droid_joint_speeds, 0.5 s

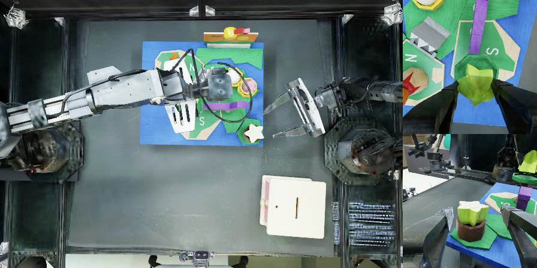R joints -61 8 65 -85 -95 13, 70 -177 163, -43 90 9, 90 43 7, 56. L joints 15 11 -8 0 73 5, 120 29 200, 4 -23 -97, -99 -16 -1, 35. Camera 6 -14 861, 5 2 -100, 0 -100 -2

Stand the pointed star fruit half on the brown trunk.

[0.00, 0.00, 0.00, 0.00, 0.00, 0.00, 0.04, 0.00, 0.04, -0.04, -0.02, 0.06, 0.00, 1.00]
